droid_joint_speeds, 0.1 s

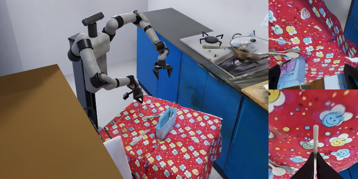R joints -50 16 -90 -98 -82 -27 -54, 307 111 47, 27 20 -94, -58 82 0, 3. L joints -59 81 -74 -110 -118 -37 14, 374 305 184, 30 -21 -93, 57 82 0, 89. Camera 1190 -1269 1278, -47 68 -56, 82 57 0

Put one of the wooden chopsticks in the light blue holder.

[0.01, 0.10, 0.13, -0.12, 0.33, 0.05, -0.14, 1.00, 0.00, 0.00, 0.00, 0.00, 0.00, 0.00, 0.00, 0.01]
